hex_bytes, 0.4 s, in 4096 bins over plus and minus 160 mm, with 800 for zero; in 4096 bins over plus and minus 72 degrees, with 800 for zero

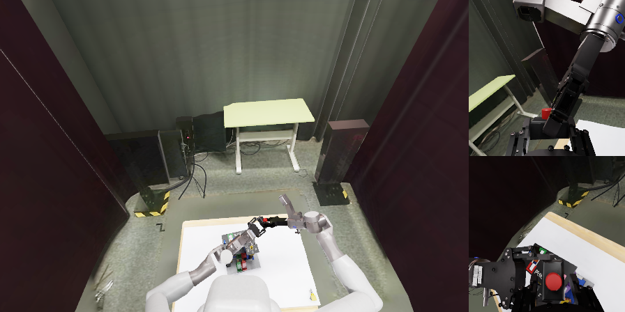R 127 1045 539, -81 51 28, 54 49 68, 45. L 112 1042 533, 77 4 64, 59 36 -72, 52. Camera 1386, -2 71 71, 100 3 0

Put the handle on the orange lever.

7FC80286F800800800FFF800800800800800800D97
